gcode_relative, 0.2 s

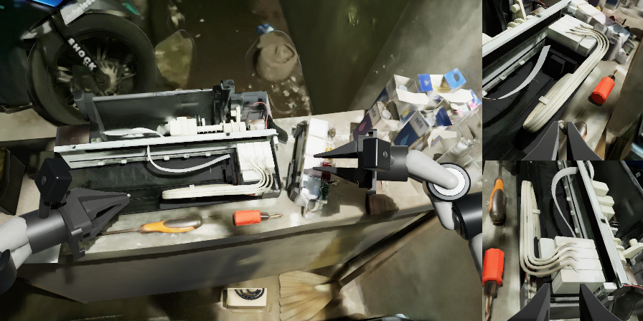R 480 -156 178, 24 90 -37, 93 -10 35, 17. L 428 172 169, 47 -82 -33, -82 -54 20, 5. Camera 212 35 713, 46 -9 -88, -7 -100 7

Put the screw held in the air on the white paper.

T1 G91 G1 X3.2 Y-14.3 Z-12.4 A-1.8 B3.9 C-2.4 S18.4
T2 G91 G1 X-1.3 Y17.4 Z-14.1 A3.4 B-2.6 C2.9 S0.7
